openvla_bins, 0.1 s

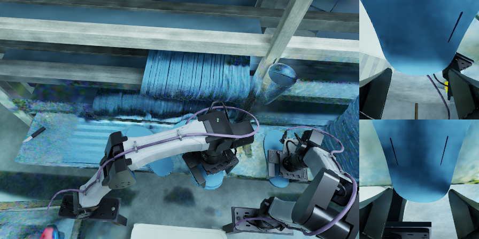R 391 226 847, -2 37 93, 99 14 -3, 86. L 110 181 688, 2 56 83, 88 -40 25, 87. Camera 858, 3 -50 -87

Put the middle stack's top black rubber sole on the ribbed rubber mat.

127 129 125 126 127 129 255 127 128 129 128 128 128 254
